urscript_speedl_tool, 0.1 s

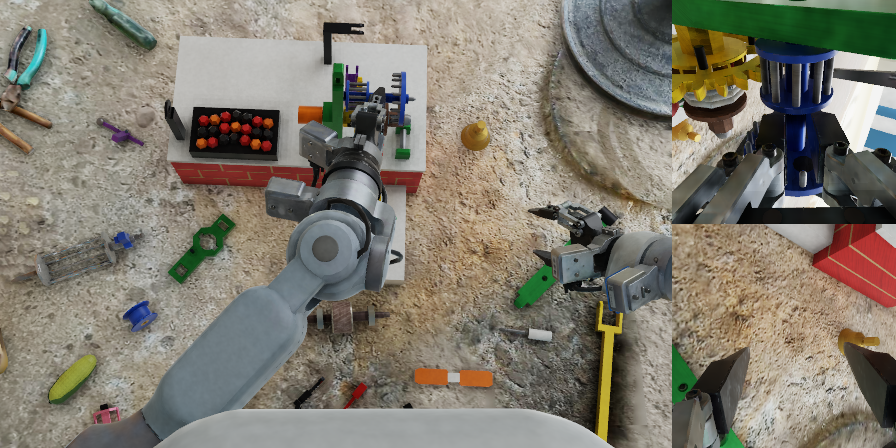R 289 1060 273, -49 77 41, -20 -55 81, 63. L 58 919 420, 22 50 84, 2 -86 51, 13. Camera 1201, 0 97 26, 100 0 0

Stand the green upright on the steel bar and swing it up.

speedl(in_tool([-0.037, -0.054, 0.014, 0.36, -0.49, -0.46]), a=5) # right
rq_move(95) # right
speedl(in_tool([0.000, 0.000, 0.000, 0.00, 0.00, 0.00]), a=5) # left
rq_move(255) # left
